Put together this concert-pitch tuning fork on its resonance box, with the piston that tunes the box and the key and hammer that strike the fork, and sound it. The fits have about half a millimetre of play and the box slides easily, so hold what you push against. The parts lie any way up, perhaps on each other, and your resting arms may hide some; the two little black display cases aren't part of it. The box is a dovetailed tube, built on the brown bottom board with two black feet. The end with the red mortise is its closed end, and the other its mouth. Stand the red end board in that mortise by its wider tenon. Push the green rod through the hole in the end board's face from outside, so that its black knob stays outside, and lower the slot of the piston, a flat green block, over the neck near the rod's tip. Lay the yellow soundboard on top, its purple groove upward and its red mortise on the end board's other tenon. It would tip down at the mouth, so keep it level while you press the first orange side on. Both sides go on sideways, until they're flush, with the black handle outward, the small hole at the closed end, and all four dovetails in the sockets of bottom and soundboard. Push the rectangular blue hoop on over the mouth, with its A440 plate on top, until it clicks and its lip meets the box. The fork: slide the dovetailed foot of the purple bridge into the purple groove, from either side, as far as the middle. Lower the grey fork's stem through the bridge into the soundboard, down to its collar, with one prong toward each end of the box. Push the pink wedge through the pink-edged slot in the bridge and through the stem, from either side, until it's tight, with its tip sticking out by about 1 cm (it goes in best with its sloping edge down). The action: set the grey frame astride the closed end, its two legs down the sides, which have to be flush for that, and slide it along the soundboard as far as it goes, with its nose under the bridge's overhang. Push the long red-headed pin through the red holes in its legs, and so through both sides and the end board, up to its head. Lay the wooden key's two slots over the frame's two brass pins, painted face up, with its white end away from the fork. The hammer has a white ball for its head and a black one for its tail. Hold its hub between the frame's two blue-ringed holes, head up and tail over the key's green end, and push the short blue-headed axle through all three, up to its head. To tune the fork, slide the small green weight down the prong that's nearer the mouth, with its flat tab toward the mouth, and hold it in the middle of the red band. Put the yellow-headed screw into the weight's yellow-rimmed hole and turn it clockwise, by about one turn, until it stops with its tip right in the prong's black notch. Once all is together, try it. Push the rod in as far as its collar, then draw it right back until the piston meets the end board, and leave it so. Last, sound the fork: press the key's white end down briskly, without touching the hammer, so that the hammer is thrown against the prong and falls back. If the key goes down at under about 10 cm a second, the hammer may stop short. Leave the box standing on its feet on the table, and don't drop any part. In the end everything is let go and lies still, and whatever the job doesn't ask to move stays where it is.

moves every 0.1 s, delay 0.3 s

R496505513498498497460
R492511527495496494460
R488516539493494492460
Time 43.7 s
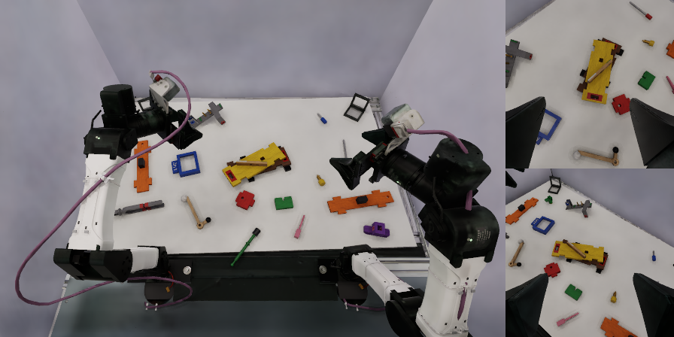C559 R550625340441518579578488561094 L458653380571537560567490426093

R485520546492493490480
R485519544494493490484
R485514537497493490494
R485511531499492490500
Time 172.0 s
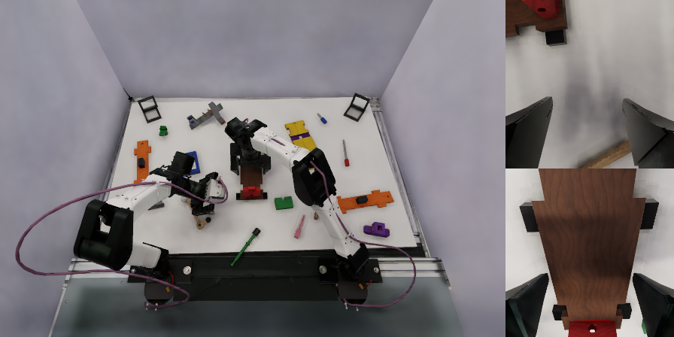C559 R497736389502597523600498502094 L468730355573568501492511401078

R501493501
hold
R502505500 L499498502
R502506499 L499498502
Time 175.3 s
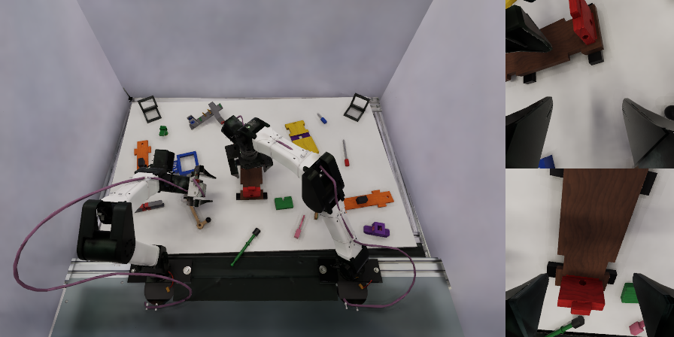C559 R497721381498597526596495526094 L466719362592540507489541410078

R507463475506469499500 L503503492499502495500
R507463476506469500500 L502504491498502495500
R506464476506469500500 L502504493498501496500
R507466477506469500500 L501503495498500498500
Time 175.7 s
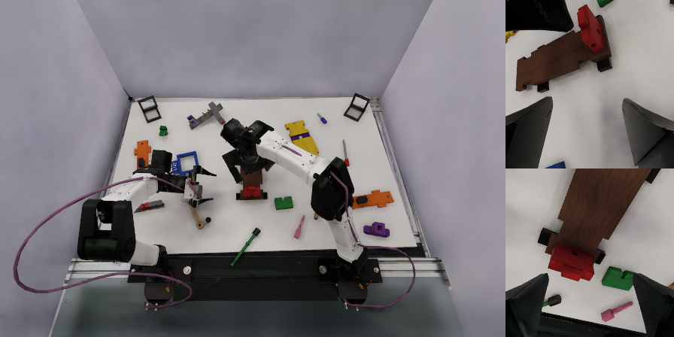C559 R499714373495596527586490551094 L467717363594534506488548413078

R507469477506469500500 L501501498
R508470476506469500500
R508471477506469500500
R507471477506469501500
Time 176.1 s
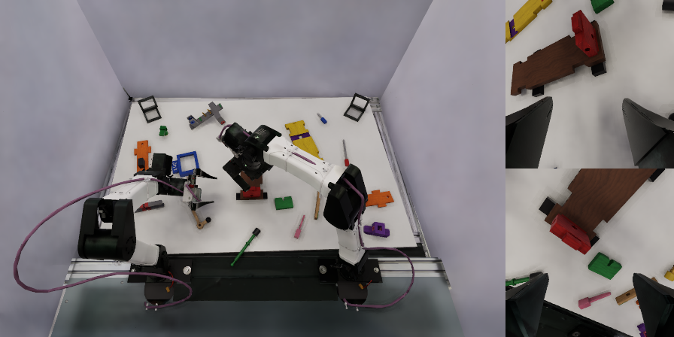C559 R502707366490595530569485571094 L467718361595531504489547412078

R507473478507468501500
R507475478506468500500
R507477478506468500500
R505479479506469501500
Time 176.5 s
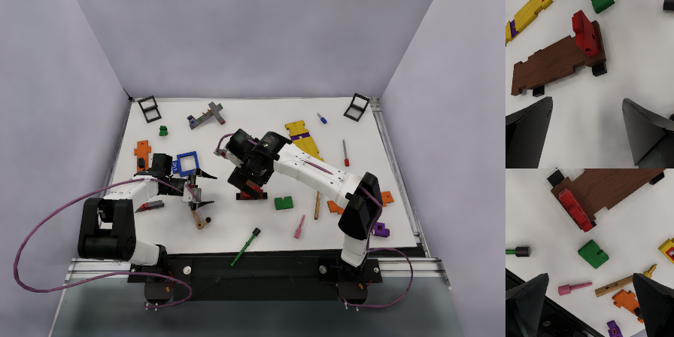C559 R505701359486594531548479585094 L467718361595530504489547412078

R505484478505469500500
R504486479505468500500
R500490480504468500500
R498495481503468499500
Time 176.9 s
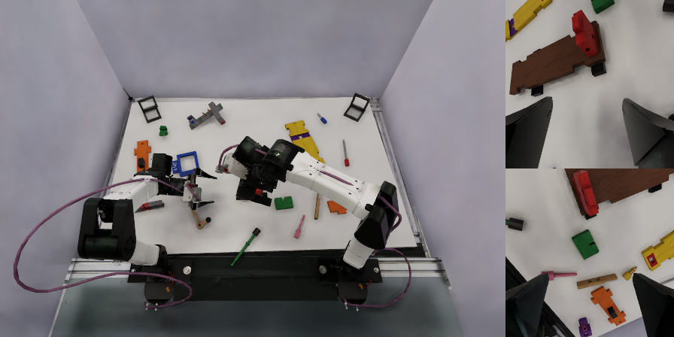C559 R508697353481593531522473594094 L467718361595530505490546412078

R493502482501468499500
R490507482499468498500
R486513482497469498500
R482516482495469499500
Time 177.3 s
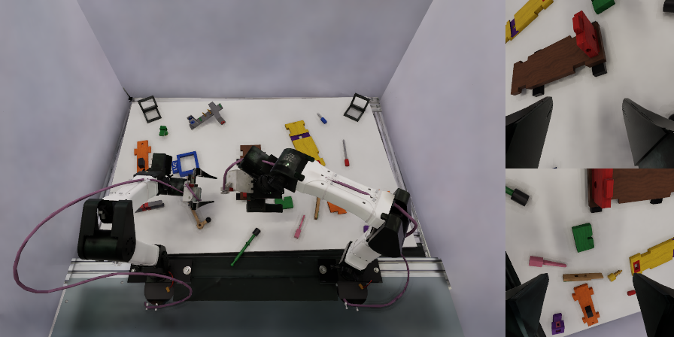C559 R511696347479594528492470595094 L467718361595530505490546412078

R479522482493470499500
R477528481491470499500
R476533480489470498500
R477535478487471498500
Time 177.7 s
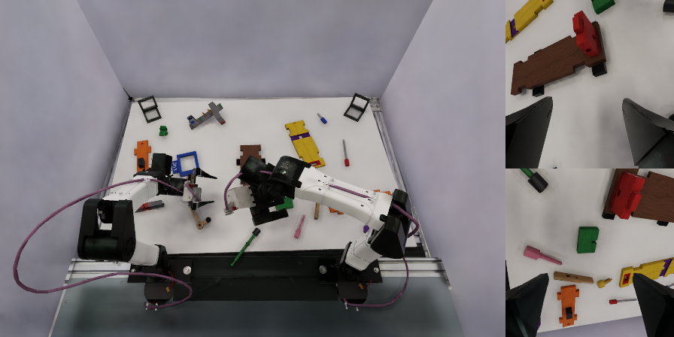C559 R510701343480596520469474591094 L467718361595530505490546412078

R478532478487472500500
R480528479487475501500
R483523480488478502500
R484514484491484504500
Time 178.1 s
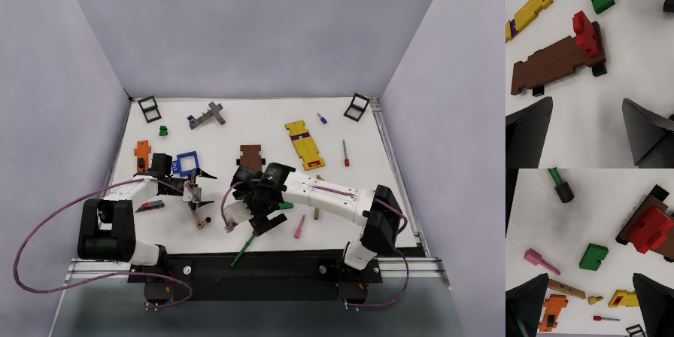C559 R507711338484599506446486583094 L467718361595530505490546412078

R487512485492486504500
R488510485492488504500
R489510485492488504500
R490511486492489503500
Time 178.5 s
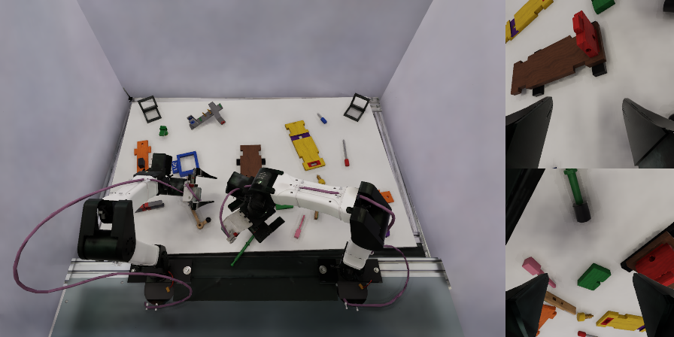C559 R505718335488599496433495574094 L467718361595530505490546412078

R490510486492490503500
R490509487492491504500
R491508486492491504500
R491507487493492504500
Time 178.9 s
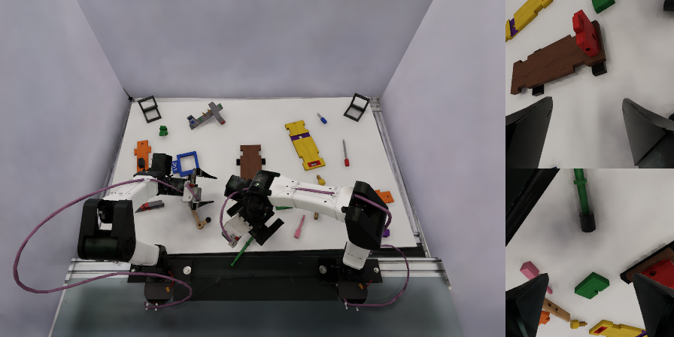C559 R504722333489599491427498568094 L467718361595531505490546412078

R492504488494493504500
R492503489494495504500
R492501491495496504500
R493501491495496504500
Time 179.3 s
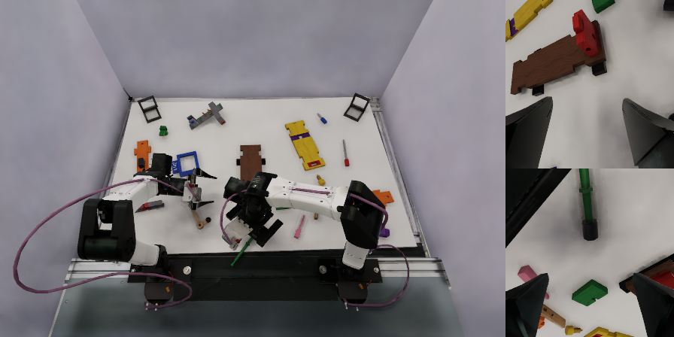C559 R503724332490599488424500565094 L467718361595531505490546412078

R493501491495496504500
R493500491495497504500
R494500492495497503500
R495500494497498502500
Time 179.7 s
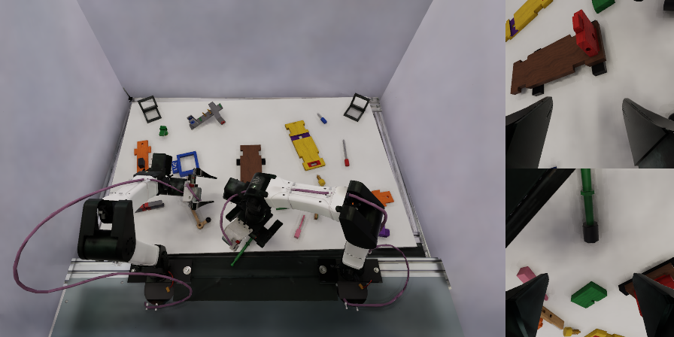C559 R503724331489599487423500564094 L467718361595531505490546412078

R497500497
R498499499
hold
hold
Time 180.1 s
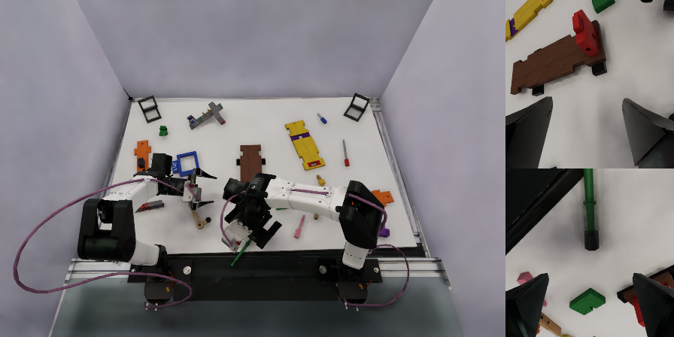C559 R501724329487598483421500562094 L467718361595531505490546412078

hold
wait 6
R499505501500500500460
R499511500500500501460
R498517499500500501464
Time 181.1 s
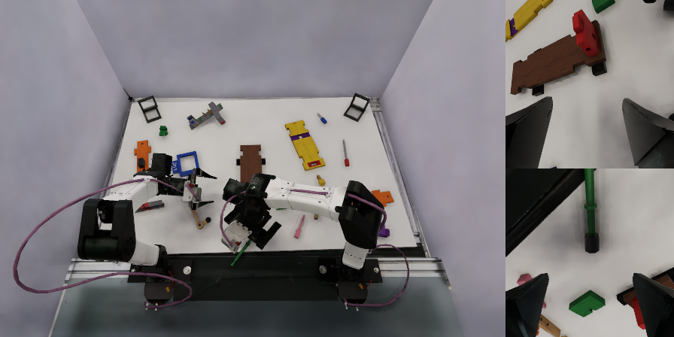C559 R501724329487598483421501562094 L467718361595531505490546412078

R499522498500500501490
R500525497500500500494
R499525497
R498524497
